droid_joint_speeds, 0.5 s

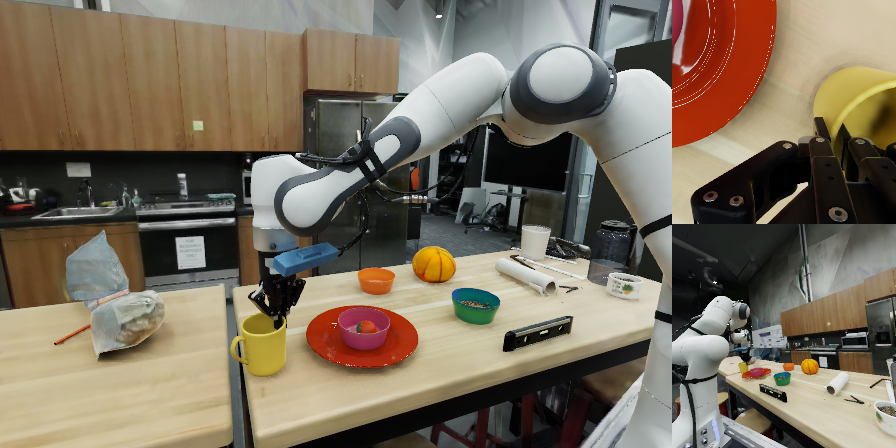R joints 12 32 25 -96 -16 125 32, 554 373 82, -3 1 -100, -18 98 2, 9. Camera -28 661 450, 78 -58 -24, -60 -80 0

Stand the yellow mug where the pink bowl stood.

[-0.04, -0.08, 0.04, 0.01, 0.04, -0.11, -0.05, 0.99]
